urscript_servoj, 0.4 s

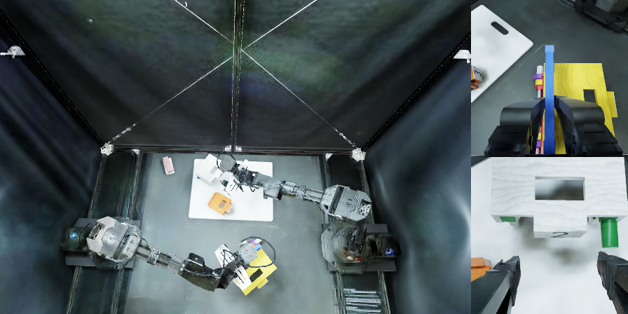R joints -27 19 8 -11 21 15, 262 30 112, 36 56 -75, 85 -52 1, 49. L joints -19 20 -4 38 57 -75, -65 -47 157, 38 -48 -79, -78 -63 1, 10. Camera -177 10 1254, 42 -2 -91, 2 -100 3
servoj([-0.4777, 0.3271, 0.1444, -0.1981, 0.3595, 0.2629]) # right
rq_move(56) # right
servoj([-0.3324, 0.3453, -0.0652, 0.6566, 1.0011, -1.3120]) # left
rq_move(215) # left

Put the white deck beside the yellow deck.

servoj([-0.4967, 0.3867, 0.0911, -0.1684, 0.3449, 0.2458]) # right
rq_move(61) # right
rq_move(255) # left
